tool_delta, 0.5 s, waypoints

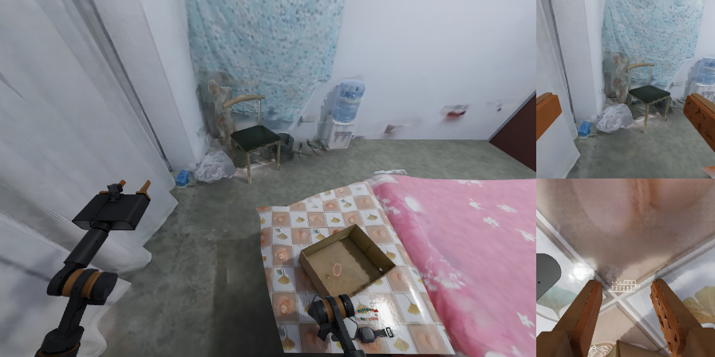R 207 857 112, 0 100 -1, -81 0 58, 29. L -421 412 402, 1 -1 100, 100 0 -1, 72. Base. Camera 875, 0 69 72, 100 0 0

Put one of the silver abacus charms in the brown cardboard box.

R500500505500500500499 L500500500 B500500500
